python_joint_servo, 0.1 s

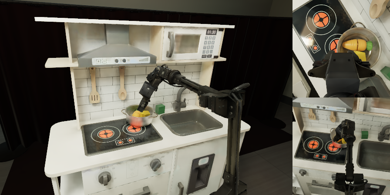R joints 6 12 -13 19 77 -53, 376 90 98, 20 36 -91, 84 -54 -2, 28. Camera -206 335 403, 84 -38 -39, -39 -92 4
arm.servo_j([0.106, 0.213, -0.229, 0.335, 1.340, -0.929])
arm.gripper.move(0.028)

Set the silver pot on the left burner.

arm.servo_j([0.165, 0.230, -0.270, 0.284, 1.362, -0.887])
